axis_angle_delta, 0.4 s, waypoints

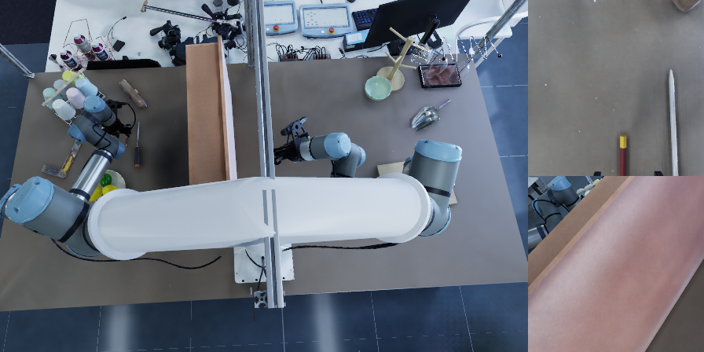R 298 -51 427, 22 67 -71, 62 -66 -43, 48. L 585 648 60, 0 0 -100, -1 -100 0, 49. Camera -170 -5 1633, 31 -1 -95, -6 -100 0

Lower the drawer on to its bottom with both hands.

right position: -2.2 -0.6 1.4; rotation: 0.35 -0.64 0.68 10.0; gripper: 4.8
left position: 0.0 0.0 0.0; gripper: 4.8
